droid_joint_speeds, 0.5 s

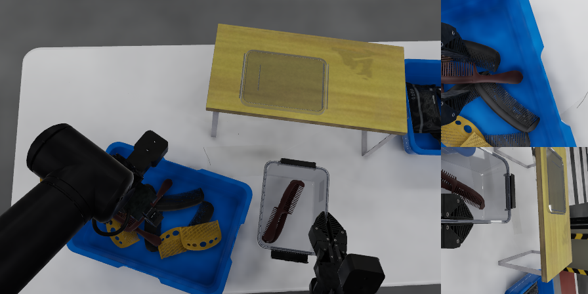R joints -1 -14 49 -120 -41 28 -73, 406 -19 128, 81 -8 -57, -13 -99 -5, 4. L joints -86 55 -106 -84 79 65 -8, 442 345 32, 0 0 -100, -58 -81 0, 48. Camera 294 210 869, 33 -4 -94, 0 -100 4

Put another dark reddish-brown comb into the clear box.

[0.00, 0.00, 0.00, 0.00, 0.00, 0.00, 0.00, 1.00, 0.01, -0.01, -0.01, 0.02, -0.03, -0.03, -0.03, 0.83]
